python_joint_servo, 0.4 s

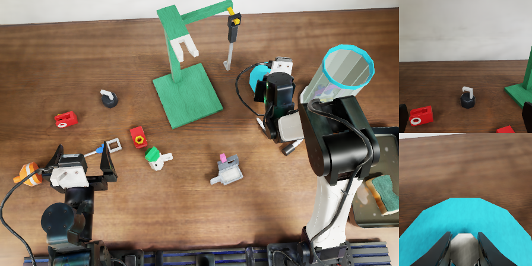R joints 8 120 48 43 15 9, 497 -218 44, 87 -12 -47, -14 -99 -1, 22. L joints 5 0 2 -5 3 2, 242 258 203, 100 4 -6, 4 -100 -2, 94. Camera -1 5 890, 36 0 -93, -4 -100 -1
right.servo_j([0.143, 2.102, 0.839, 0.752, 0.256, 0.161])
right.gripper.move(0.022)
left.servo_j([0.090, 0.004, 0.035, -0.079, 0.054, 0.032])
left.gripper.move(0.094)

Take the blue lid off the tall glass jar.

right.servo_j([0.146, 2.106, 0.804, 0.747, 0.259, 0.161])
right.gripper.move(0.000)
